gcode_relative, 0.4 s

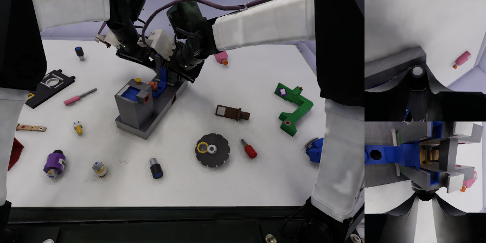R 446 -67 83, 63 24 -74, 76 -40 51, 24. L 509 42 74, 43 -20 -88, 78 -41 47, 24. Camera -85 -25 483, 64 -4 -76, -3 -100 3

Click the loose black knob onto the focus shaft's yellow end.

T1 G91 G1 X0.3 Y0.2 Z-0.2 A0.0 B0.0 C0.2 S0.0
T2 G91 G1 X0.0 Y0.0 Z0.0 A-0.2 B-0.1 C0.0 S0.0
